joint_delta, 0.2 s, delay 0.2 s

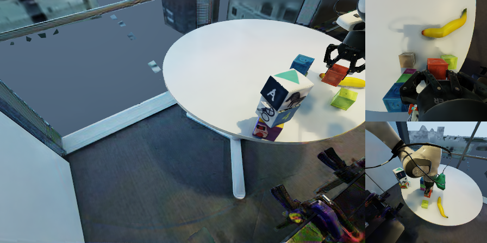R joints -40 27 5 -121 -4 146 -136, 468 -327 106, -2 1 -100, -97 -26 2, 49. Camera 275 413 539, 56 -27 -78, -50 -86 -6

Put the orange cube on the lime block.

R458451500416511548441460
